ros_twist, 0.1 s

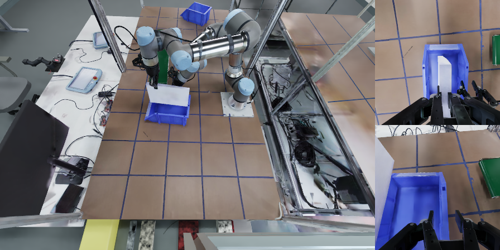R 547 390 161, 49 -5 -87, -8 -100 1, 45. L 615 501 335, 0 0 -100, -8 -100 0, 13. Camera 446 1133 1019, -3 -48 -88, -100 -1 4

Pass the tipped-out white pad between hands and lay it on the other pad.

right_twist: {linear: {x: 0.000, y: 0.000, z: 0.000}, angular: {x: 0.00, y: 0.00, z: 0.00}}
right_gripper: {position: 0.045}
left_twist: {linear: {x: 0.000, y: 0.000, z: 0.000}, angular: {x: 0.00, y: 0.00, z: 0.00}}
left_gripper: {position: 0.000}
